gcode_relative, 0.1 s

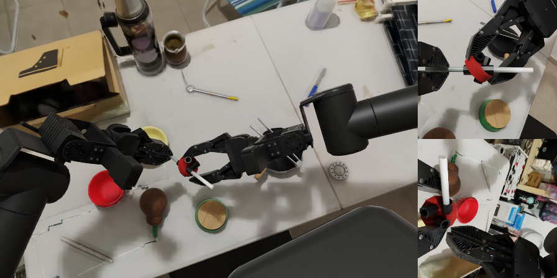R 322 58 209, 14 88 -46, 94 3 35, 48. L 367 105 208, -11 -59 -80, -59 69 -43, 7. Camera 166 63 862, 30 -10 -95, -32 -95 0

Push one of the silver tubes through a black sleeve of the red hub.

T1 G91 G1 X0.0 Y0.0 Z0.0 A0.0 B0.0 C0.0 S2.3
T2 G91 G1 X0.3 Y-0.1 Z-0.3 A-0.1 B0.1 C0.1 S0.0
